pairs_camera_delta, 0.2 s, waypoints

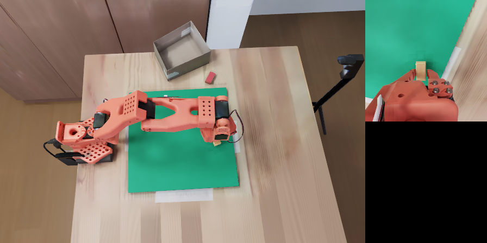R 84 35 650, 2 36 93, 93 -35 11, 14. Camera 664, 0 -35 -94

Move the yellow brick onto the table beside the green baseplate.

position x=-1 y=+22 z=-14 rotation rx=+0.0 ry=+1.6 rz=+3.7 grip=-14
